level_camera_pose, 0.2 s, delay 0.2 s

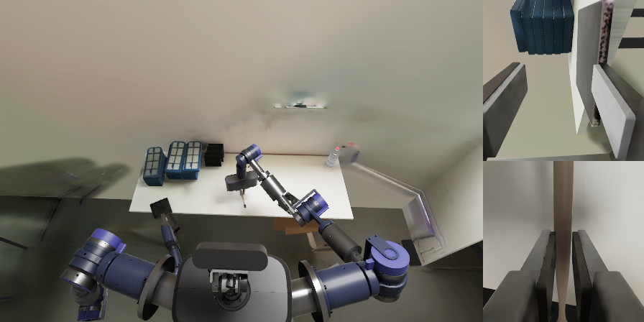R -12 1259 640, 0 100 0, 98 0 22, 10. L -413 1286 512, -40 7 91, 3 100 -6, 40. Camera 1322, -1 83 56, 100 1 0
R497815410500600500598500522010 L397822378460507591503600494040

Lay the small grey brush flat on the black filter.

R497816409500600500597500523000 L397822377460505591502600495040
